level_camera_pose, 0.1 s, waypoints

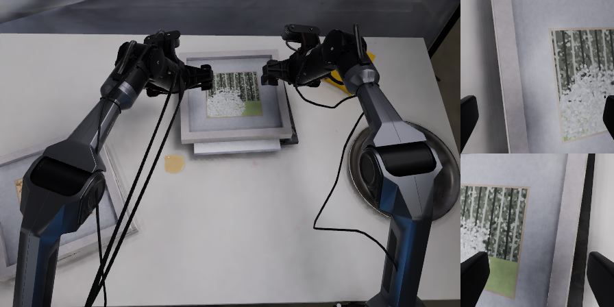R 151 761 544, -36 88 30, 93 31 19, 80. L -68 763 524, 29 88 37, 95 -30 -4, 100. Camera 860, 4 91 42, 100 -4 0
R538690386464588530593531519080 L483691381529588537595470496100

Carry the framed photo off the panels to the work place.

R538691385464589529593532519078 L483690381529588537595470496100
